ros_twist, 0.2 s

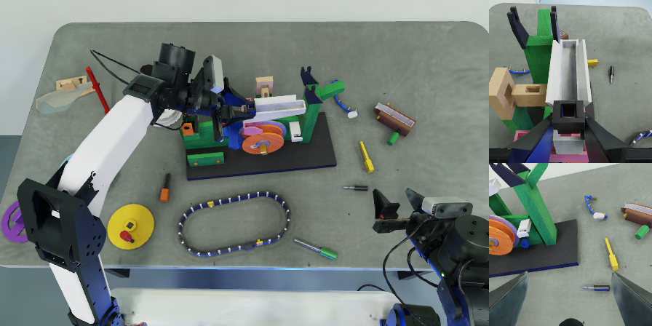R 241 -266 202, 86 25 -44, 13 -95 -28, 69. L 416 14 219, 12 -86 -50, -99 -13 -1, 24. Camera -2 7 851, 43 2 -90, 2 -100 -1

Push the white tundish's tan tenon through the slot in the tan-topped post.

right_twist: {linear: {x: 0.000, y: 0.000, z: 0.000}, angular: {x: 0.00, y: 0.00, z: 0.00}}
right_gripper: {position: 0.070}
left_twist: {linear: {x: 0.021, y: 0.008, z: 0.012}, angular: {x: 0.00, y: -0.04, z: 0.01}}
left_gripper: {position: 0.000}
